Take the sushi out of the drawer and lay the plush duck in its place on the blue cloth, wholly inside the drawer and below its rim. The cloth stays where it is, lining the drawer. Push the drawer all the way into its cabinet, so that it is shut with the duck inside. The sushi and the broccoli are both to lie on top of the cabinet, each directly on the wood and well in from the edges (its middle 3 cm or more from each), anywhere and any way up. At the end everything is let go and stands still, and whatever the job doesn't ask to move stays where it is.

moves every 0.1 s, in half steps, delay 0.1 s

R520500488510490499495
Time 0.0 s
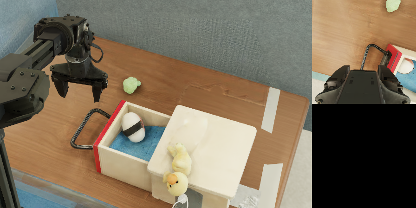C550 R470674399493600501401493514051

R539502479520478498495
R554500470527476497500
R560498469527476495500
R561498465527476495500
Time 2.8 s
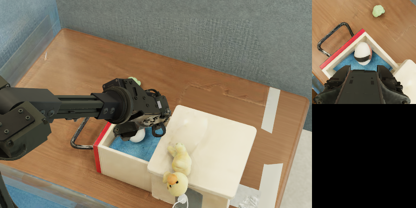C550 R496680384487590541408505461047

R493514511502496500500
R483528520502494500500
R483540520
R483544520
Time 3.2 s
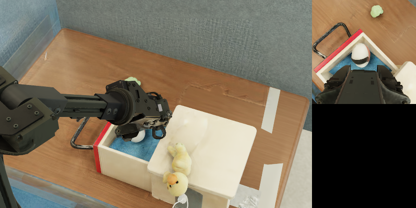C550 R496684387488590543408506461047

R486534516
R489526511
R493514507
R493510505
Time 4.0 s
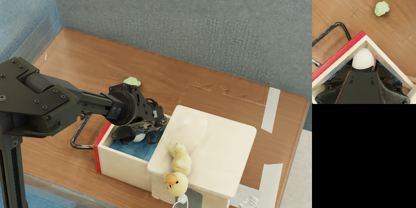C550 R494690390487590542408505461038

R498498504500498500488
R498498504500498500488
R498498504500498500488
R498498504500500500494
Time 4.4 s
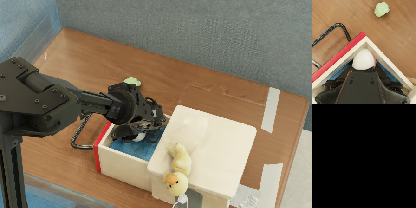C550 R494690390487590542408505461030

R496498503500498500494
R503470492500498500494
R508442481500500500504
R508430483
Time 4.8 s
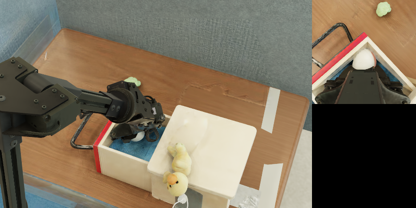C550 R493687389485591539409503459030

R511426489
R509456495
R506480497
R504494497
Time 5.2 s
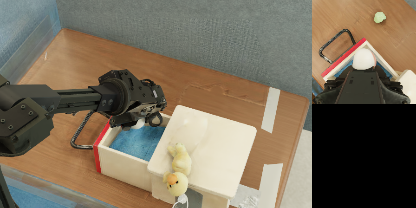C550 R494679388486590541409504459030

R504494497
R504494497
R502494496
R502496498
hold
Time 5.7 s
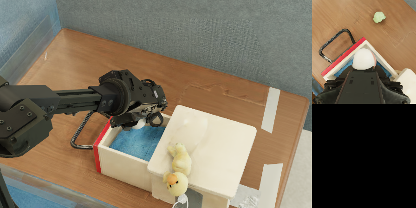C550 R495678388486590541409505460030

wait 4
R502476498
R502452496
R515448494496504498500
R523456493491508495500
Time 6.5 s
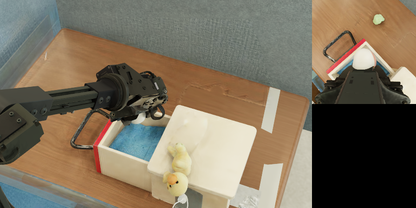C550 R495671387487591539408503460030

R525478491480514498500
R521492491472518499500
R526500489468520498500
R530502488468522498500
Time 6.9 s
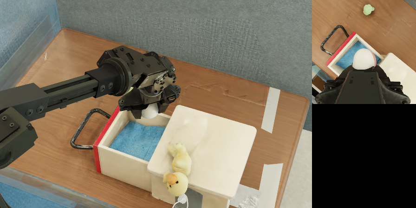C550 R502666383494597525403501475030

R536506484468522500500
R538508483468522500500
R539508481468524500500
R536508482468524500500
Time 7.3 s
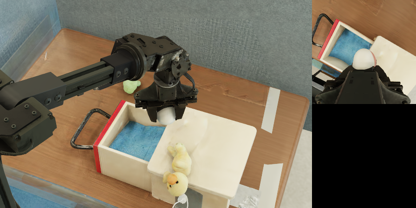C550 R510666379498600500400498494030

R536510484468522500500
R536512482468522500500
R530518486470522500500
R526522489472520499500
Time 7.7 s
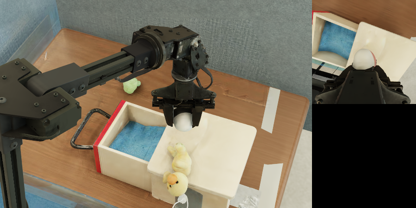C550 R516667376498598481400500509030

R515518494482512500500
R506520497492502503500
R502524498
R504524499
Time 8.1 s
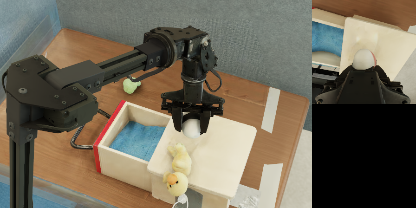C550 R518669375497596474401500514030

R504524497
R504524497
R502520498
R500518500
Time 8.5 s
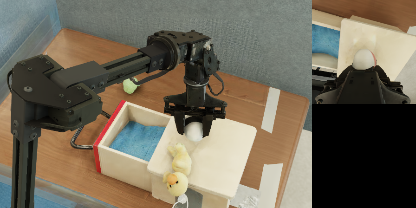C550 R519671375497597474401501514030

R500520500
R500516500500498502519
R500512500500498502519
R500510500500498500512
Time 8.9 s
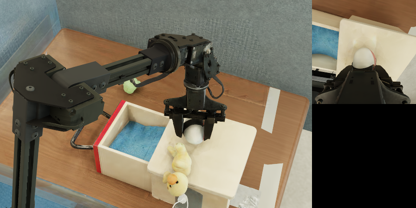C550 R519672375497597474401501514047

R500510500
R500510500
R500510500
R500508500
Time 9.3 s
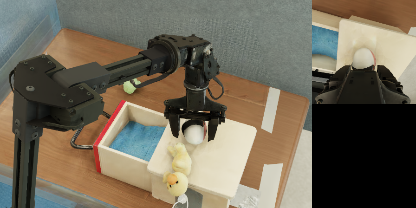C550 R519673375497597474401501514048

R500504500
hold
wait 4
R500470504
R501438510502498498500
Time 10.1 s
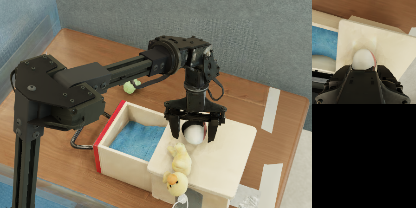C550 R519673374496596473401500514048

R498426504504500500500
R496426500508500499500
R483454474519502496500
R478484453527506495500
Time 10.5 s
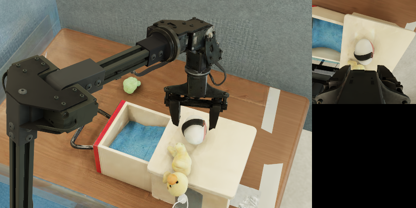C550 R518662374497597477401501515048

R483492460518506498500
R488492466514504498500
R486496470517502496500
R484494468517504496500
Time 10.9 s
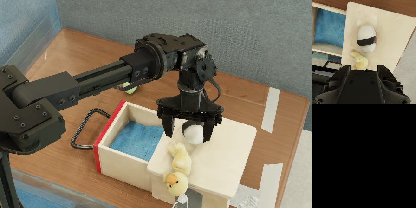C550 R515663365498599488402500517048

R487494474514504498500
R490496481512502497500
R494498485510502497500
R494498487508502499500
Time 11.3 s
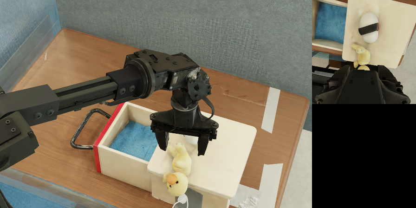C550 R513663361499600494402500519048

R493500489508502499500
R493500489508502497500
R495500489510502497500
R497496494508500499500
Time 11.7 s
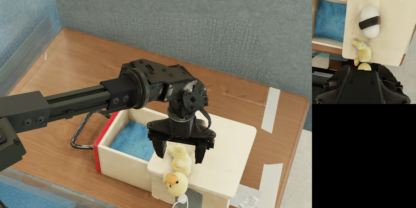C550 R512665359500600499402500520048

R498494498
R498494502
R498494502
R500494502
R500494504
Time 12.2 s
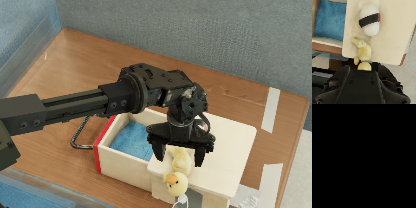C550 R512664358500600500402500520048

R500496502
hold
hold
hold
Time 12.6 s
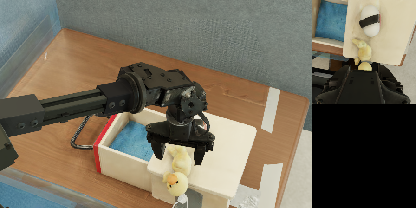C550 R512664358500600501402500520048

hold
R500524498498500500500
R499550496
R496554498
R498546498
R500532498
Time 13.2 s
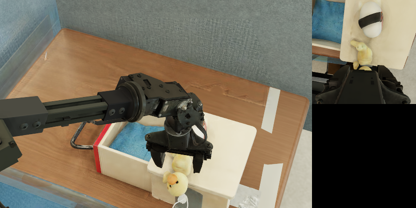C550 R512671358502600502402502520048

R500522498
R500512498498500504494
R498508498496500503494
R498506498498500502488
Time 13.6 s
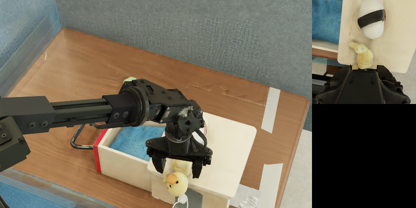C550 R512673358501600501402501520043

R500506498498500502488
R500506498498500502488
R498506498498500502488
R500504500498500502488
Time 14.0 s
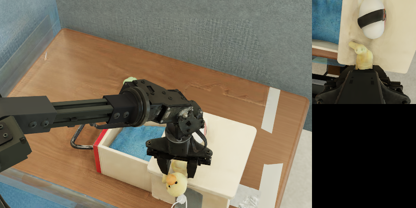C550 R512674358501600501402501520024

R500502500498500502488
R500502500500500500489
R500500500500500500490
R500500500500500500494
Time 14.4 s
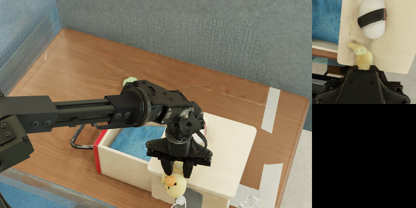C550 R512674358500600501402500520018

R500500500500500500494
R502480502500500498494
R505458505502500496504
R504456502
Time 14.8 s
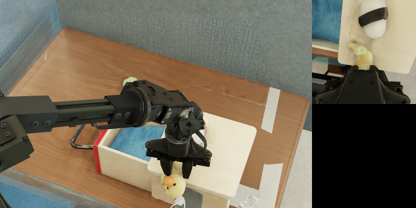C550 R511673358498600499402498520018

R504460502
R502474500
R502486502
R500492500
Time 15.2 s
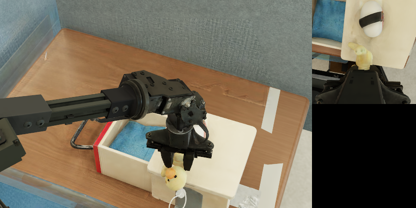C550 R512669358499600500402499520018

R500492500
R500492502
R500494500
R500496500
hold
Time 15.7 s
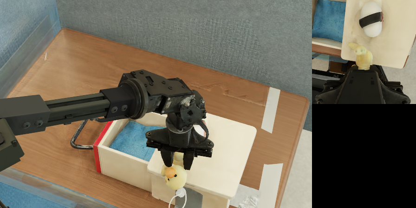C550 R512668358500600501402500520018

hold
hold
R491498521499492496500
R481500542497484492500
R473504559497478492500
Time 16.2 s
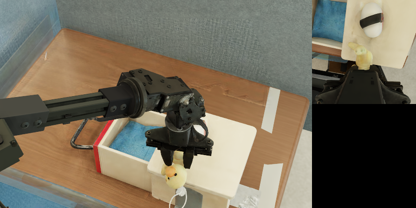C550 R511668360501600499401501516018

R468506563497474492500
R468506565497474492500
R466504564497474492500
R466506564497474492500
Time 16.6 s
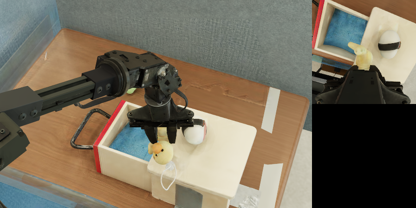C550 R505667372508600498400508500018

R464508564497474492500
R466516560497474492500
R469524557497474494500
R478552532494484497500
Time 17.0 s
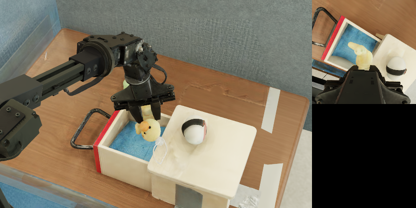C550 R499668383514599499402514484018

R485566510496494501500
R492554497494500503500
R494548497
R496544501
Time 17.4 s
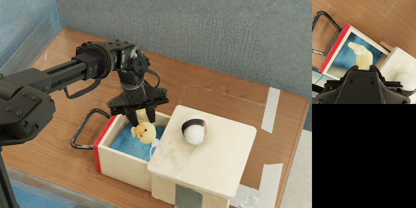C550 R499676385515599499403514482018

R494544499
R496536500
R496532501
R496528501
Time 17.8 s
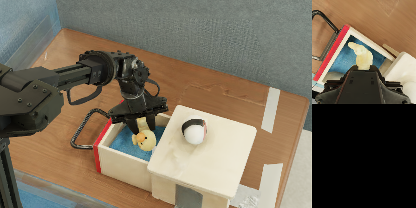C550 R498682385514599498403514482018

R496526501
R496524503
R496524503
R496524503
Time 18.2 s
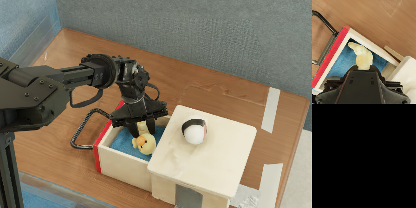C550 R498685386514599498403514482018

R496520501
R496514500
R496510500
R496508500
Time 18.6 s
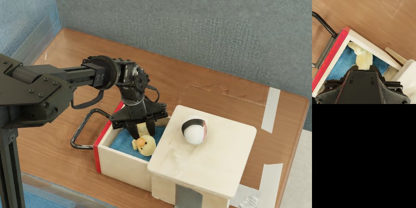C550 R498686386514599498403514482018

R496510500
R496508500
hold
hold
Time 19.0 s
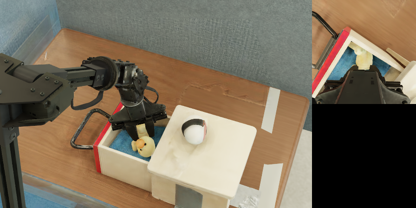C550 R498687386514599498403514482018

hold
hold
R500500500500500500523
R500500500500500500523
R500500500500498500515
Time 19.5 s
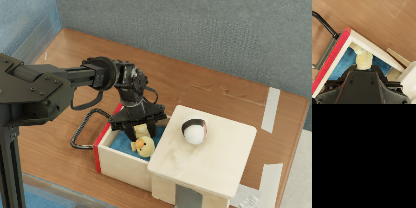C550 R498687386514599498403514482038

hold
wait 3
R500478504502500498500
R499456510504500499500
R495438507
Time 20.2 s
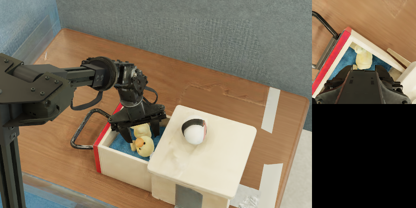C550 R497687386514599496403513481039

R495428505
R495436505
R497450506
R498472502
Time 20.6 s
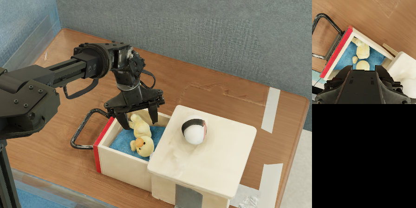C550 R497676386515599496403514482039

R500484502
R498490502
R498492502
R498492502
R498492502
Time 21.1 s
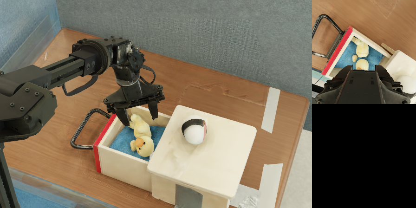C550 R497675386515599497403514482039

R500494500
R498496500
hold
hold
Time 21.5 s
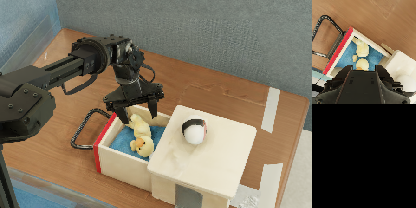C550 R496674386515599497403514482039

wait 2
R488504503492486497500
R473506507485472494500
R462504511481464492500
R460502513481464490500
R460502513481464490500
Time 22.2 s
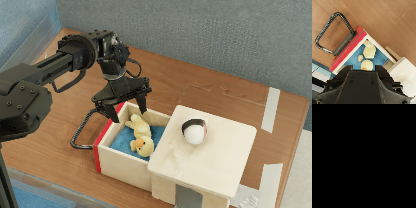C550 R490673388520598491409515462039

R460504513481464490500
R460506513481464492500
R460504513481464492500
R464508512479464489500
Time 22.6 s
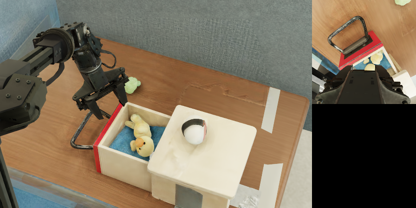C550 R482673390528595485422514439039

R469512510479464489500
R473526507479464489500
R475536503481464492500
R486552498479466491500
